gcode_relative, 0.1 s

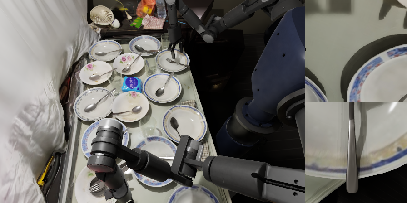R 407 -418 85, -24 13 -96, -48 -88 0, 74. L 454 427 147, -5 2 -100, 65 -76 -5, 74. Camera 344 493 850, 14 -56 -82, -97 -24 0

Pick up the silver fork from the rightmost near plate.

T1 G91 G1 X0.1 Y-0.3 Z-0.2 A0.0 B0.0 C0.0 S72.0
